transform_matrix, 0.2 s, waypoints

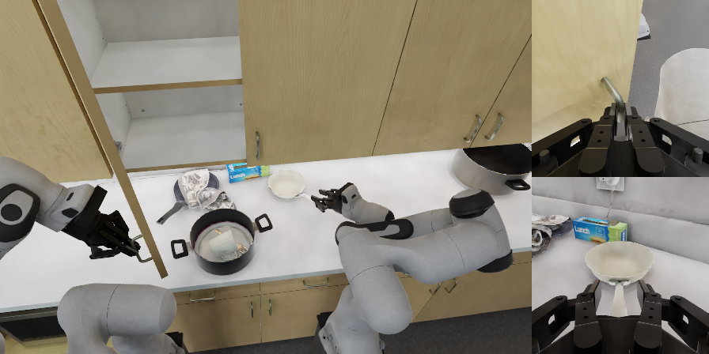R 525 -324 104, 77 53 -37, 57 -82 1, 42. L 123 272 447, -12 -63 -77, -98 18 0, 8. Camera -373 10 1149, 70 -9 -71, -13 -99 0
right matrix: 0.298 0.568 0.767 0.525 0.213 -0.823 0.527 -0.324 0.930 0.007 -0.366 0.104; gripper: 0.042
left matrix: -0.140 -0.983 -0.119 0.123 -0.756 0.184 -0.628 0.272 0.639 0.002 -0.769 0.447; gripper: 0.008

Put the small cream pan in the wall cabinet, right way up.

right matrix: 0.323 0.562 0.761 0.524 0.212 -0.827 0.521 -0.325 0.922 -0.007 -0.386 0.102
left matrix: -0.143 -0.983 -0.119 0.123 -0.756 0.186 -0.628 0.272 0.639 0.001 -0.769 0.447; gripper: 0.000
